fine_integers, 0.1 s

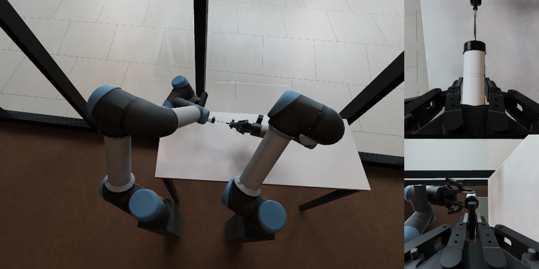R 509 -114 106, 18 98 -2, -1 -1 -100, 10. L 542 63 114, -7 -42 -91, -98 18 0, 32. Camera -130 21 1144, 47 3 -88, 9 -100 1
50907,-11409,10637,-15812,1443,-1350,1024,54175,6258,11382,17838,-21307,3992,3243

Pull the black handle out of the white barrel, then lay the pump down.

50667,-12967,10734,-15808,1446,-1363,1,54190,6252,11394,17850,-21310,3977,40
